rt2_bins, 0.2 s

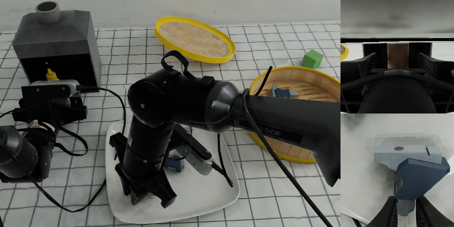R 268 126 34, -7 24 -97, -77 -63 -10, 15. L 509 303 39, 97 1 -22, -1 100 0, 73. Camera -4 67 527, 68 -1 -74, -3 -100 -1

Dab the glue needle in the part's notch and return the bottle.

0 128 127 128 128 128 128 255 128 128 128 128 128 128 65
